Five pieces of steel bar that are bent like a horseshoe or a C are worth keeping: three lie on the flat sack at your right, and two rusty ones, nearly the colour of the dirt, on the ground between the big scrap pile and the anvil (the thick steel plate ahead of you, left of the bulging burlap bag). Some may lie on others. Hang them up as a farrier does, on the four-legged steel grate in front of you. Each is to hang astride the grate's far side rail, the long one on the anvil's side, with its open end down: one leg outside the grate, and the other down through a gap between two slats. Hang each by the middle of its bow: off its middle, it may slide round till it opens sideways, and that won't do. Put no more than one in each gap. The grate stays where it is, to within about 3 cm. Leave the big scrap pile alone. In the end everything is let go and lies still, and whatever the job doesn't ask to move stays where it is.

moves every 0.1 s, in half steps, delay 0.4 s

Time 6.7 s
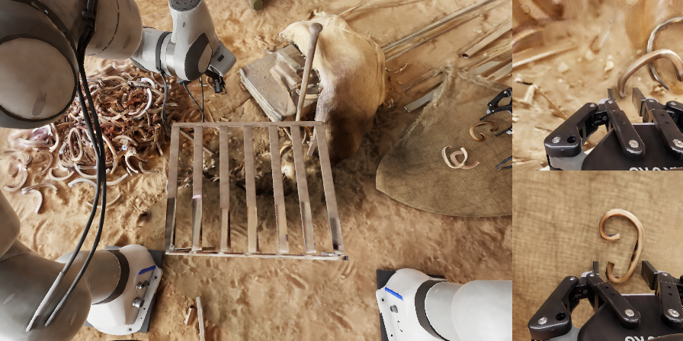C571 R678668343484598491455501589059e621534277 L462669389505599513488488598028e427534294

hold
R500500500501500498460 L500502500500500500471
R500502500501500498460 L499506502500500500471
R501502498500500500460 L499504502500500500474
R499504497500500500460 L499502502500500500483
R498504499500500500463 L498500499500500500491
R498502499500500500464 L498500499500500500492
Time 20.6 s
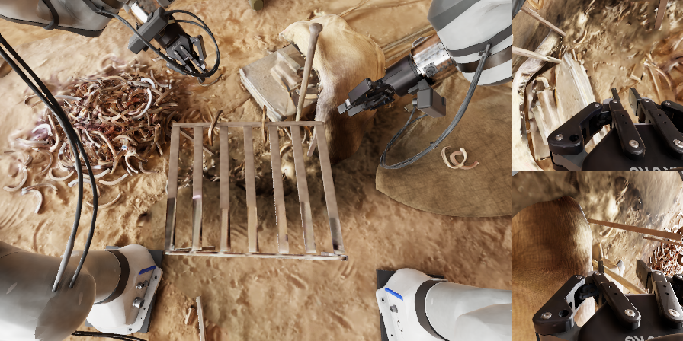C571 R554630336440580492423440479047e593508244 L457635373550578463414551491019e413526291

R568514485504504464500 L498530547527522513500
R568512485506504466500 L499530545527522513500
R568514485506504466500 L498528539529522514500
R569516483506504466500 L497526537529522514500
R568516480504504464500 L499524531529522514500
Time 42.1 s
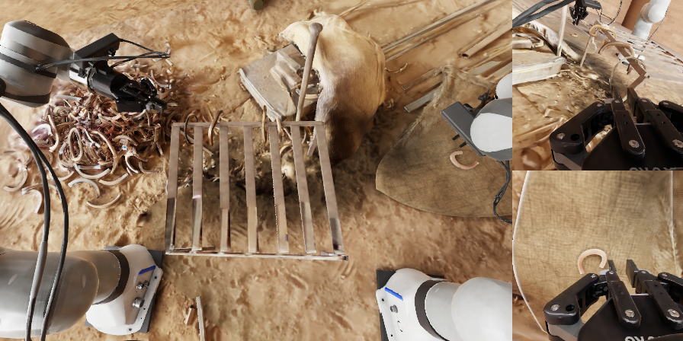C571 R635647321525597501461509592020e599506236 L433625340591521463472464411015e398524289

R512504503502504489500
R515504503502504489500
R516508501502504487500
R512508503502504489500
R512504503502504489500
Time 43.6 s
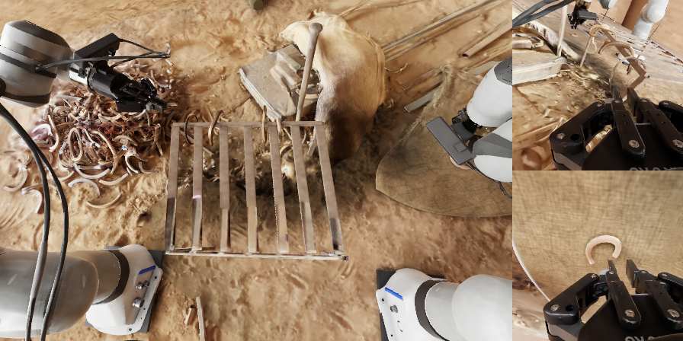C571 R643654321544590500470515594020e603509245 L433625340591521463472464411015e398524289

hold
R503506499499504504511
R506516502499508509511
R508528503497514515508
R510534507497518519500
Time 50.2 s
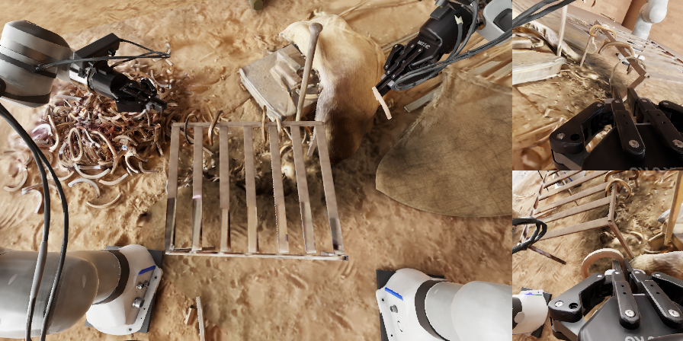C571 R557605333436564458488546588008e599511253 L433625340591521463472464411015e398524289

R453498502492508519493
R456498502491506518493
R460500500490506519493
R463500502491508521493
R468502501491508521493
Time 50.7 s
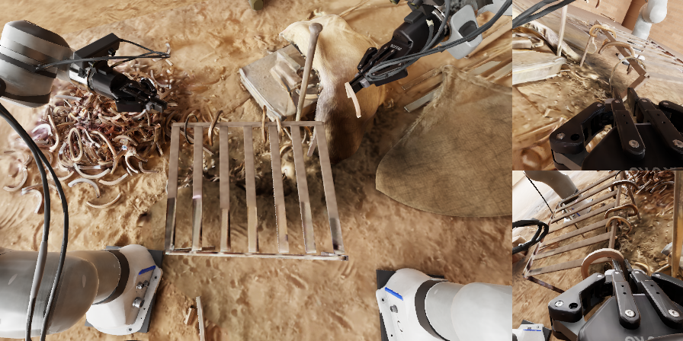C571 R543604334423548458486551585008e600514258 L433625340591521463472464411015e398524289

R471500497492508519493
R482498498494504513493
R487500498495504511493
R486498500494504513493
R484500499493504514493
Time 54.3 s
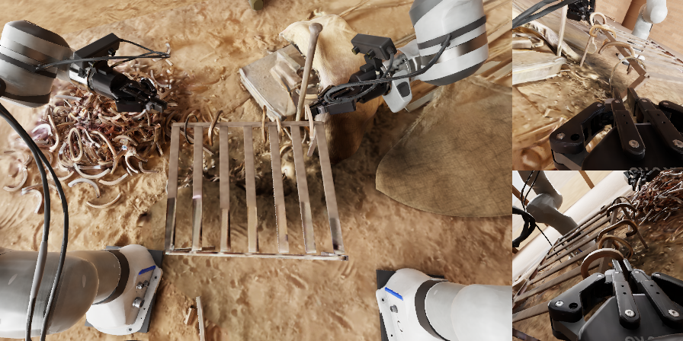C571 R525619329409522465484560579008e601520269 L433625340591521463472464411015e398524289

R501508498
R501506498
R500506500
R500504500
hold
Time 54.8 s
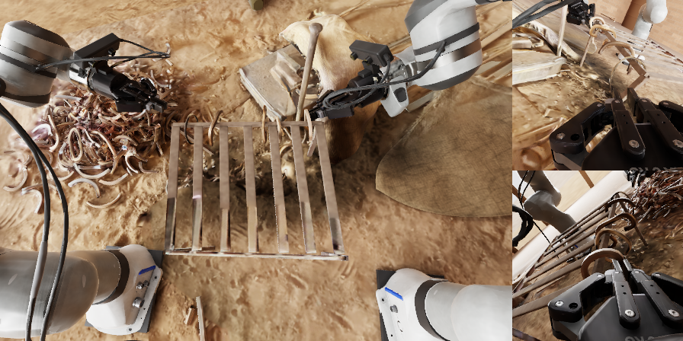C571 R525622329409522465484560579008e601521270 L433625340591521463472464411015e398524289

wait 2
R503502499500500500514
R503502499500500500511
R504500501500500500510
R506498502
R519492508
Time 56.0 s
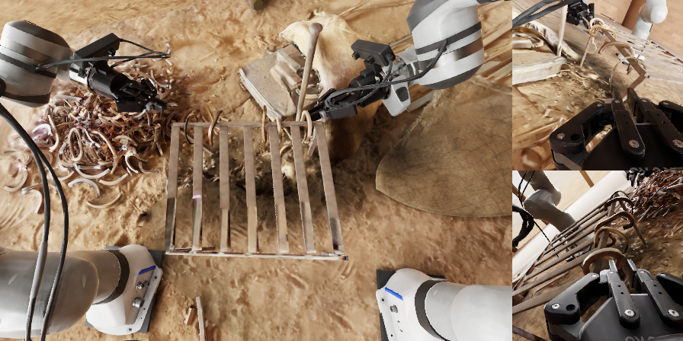C571 R528622330409522465484559579019e602521270 L433625340591521463472464411015e398524289

R526496508
R525502509
R517502507
R514504504
R512504503
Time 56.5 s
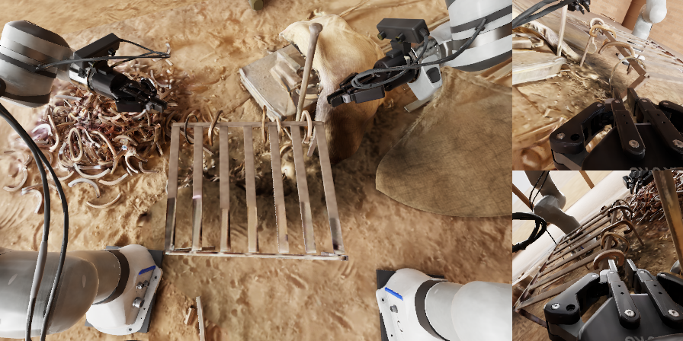C571 R538613334409523465484559579019e604520268 L433625340591521463472464411015e398524289

R516504505
R516502505
R513502506
R511500505
R508498503
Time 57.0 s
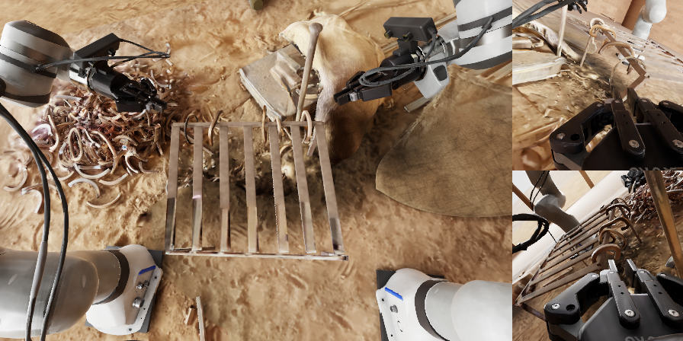C571 R543614335409523465484560579019e606521269 L433625340591521463472464411015e398524289

R506498502
R504498501
hold
hold
hold
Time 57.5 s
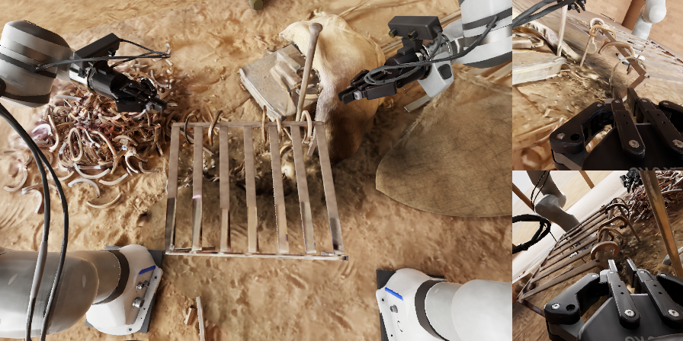C571 R545614336409522465484559579019e607522270 L433625340591521463472464411015e398524289

hold
hold
hold
hold
hold
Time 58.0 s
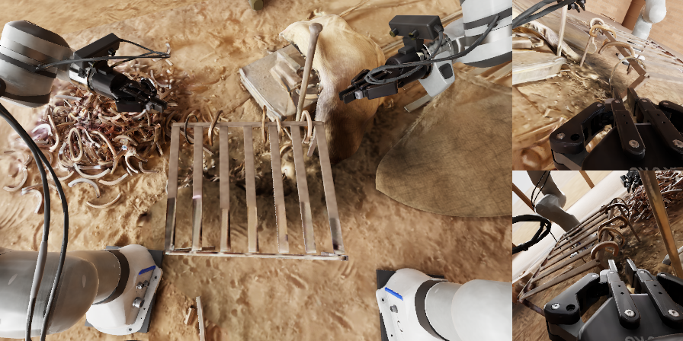C571 R545614336409523465484560579019e607522269 L433625340591521463472464411015e398524289

hold
hold
hold
hold
hold
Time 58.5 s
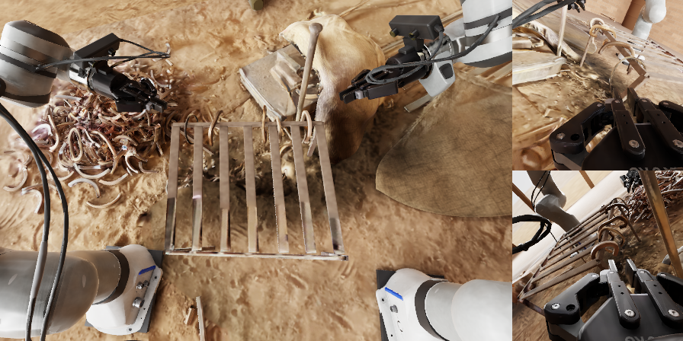C571 R545614336409522465484560579019e607522269 L433625340591521463472464411015e398524289

hold
hold
hold
hold
hold
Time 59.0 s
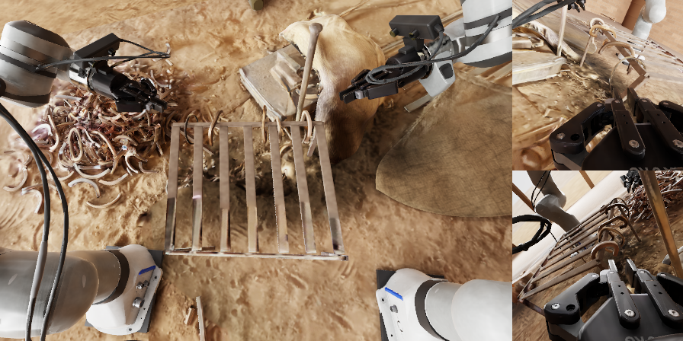C571 R545614336409522465484560579019e607522269 L433625340591521463472464411015e398524289

done
